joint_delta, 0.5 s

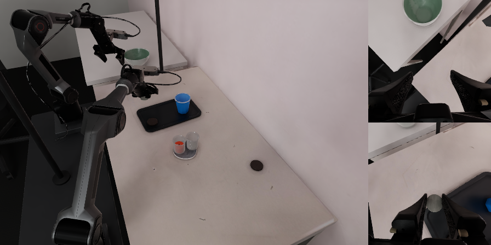R joints 60 145 -129 0 45 -2, 311 250 69, 27 52 -81, 88 -47 -1, 35. L joints 37 80 -52 3 49 -13, 230 480 144, 21 24 -95, 76 -65 0, 94. Camera 142 -600 702, 29 67 -69, 92 -39 0

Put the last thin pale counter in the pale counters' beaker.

R421387640551443428487 L500500500500500500501
